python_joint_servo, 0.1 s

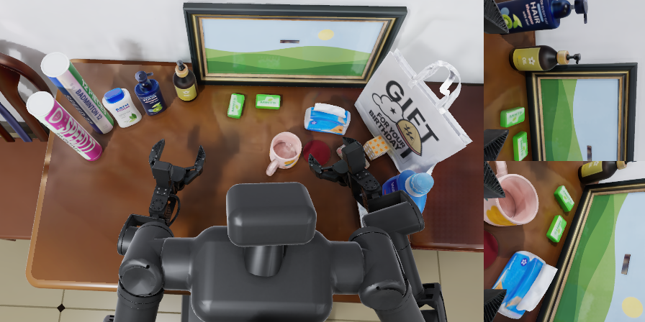R joints 31 -28 -12 -154 -23 59 14, 377 -195 167, 73 39 -56, 50 -87 4, 107. L joints 46 14 5 -147 14 22 -1, 368 224 185, 95 -15 -27, -15 -99 3, 108. Camera -47 36 1352, 29 1 -96, 4 -100 0
right.servo_j([0.537, -0.487, -0.213, -2.683, -0.409, 1.026, 0.236])
right.gripper.move(0.107)
left.servo_j([0.811, 0.236, 0.095, -2.563, 0.242, 0.385, -0.017])
left.gripper.move(0.108)

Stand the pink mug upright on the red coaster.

right.servo_j([0.125, -0.719, -0.070, -2.603, -0.523, 1.336, 0.373])
right.gripper.move(0.084)
